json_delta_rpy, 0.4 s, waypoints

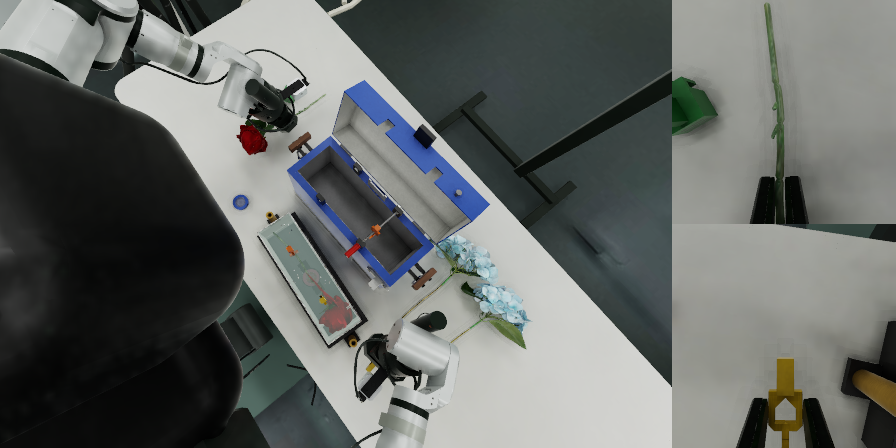R 199 -317 52, -33 -7 -94, -20 98 0, 24. L 374 369 61, 37 2 -93, 5 -100 0, 5. Camera 202 -124 894, 12 18 -98, 82 -58 0

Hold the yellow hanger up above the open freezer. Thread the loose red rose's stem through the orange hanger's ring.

{"right": {"rotation": {"roll": 0.0, "pitch": -0.1, "yaw": 0.0}, "grip": 0.00}, "left": {"position": {"x": 3.6, "y": -37.2, "z": 77.4}, "rotation": {"roll": 0.9, "pitch": 5.6, "yaw": -8.7}, "grip": 0.00}}
